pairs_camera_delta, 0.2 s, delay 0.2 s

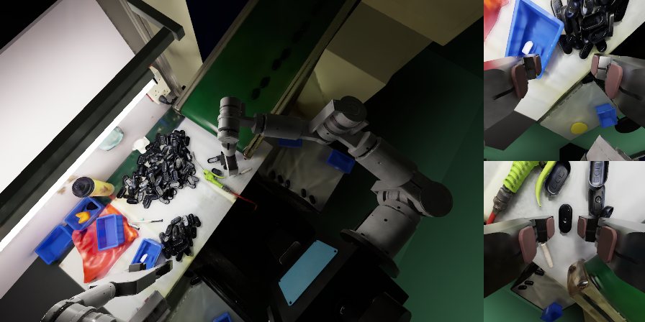R -62 24 1026, -5 21 98, -19 -96 20, 53. L -367 454 846, 5 27 96, 100 -9 -3, 102. Camera 1037, 1 -21 -98

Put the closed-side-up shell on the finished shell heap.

R: position x=+1 y=+1 z=+7 rotation rx=+0.0 ry=+0.1 rz=+0.3 | L: rotation rx=+0.0 ry=+0.0 rz=+0.1
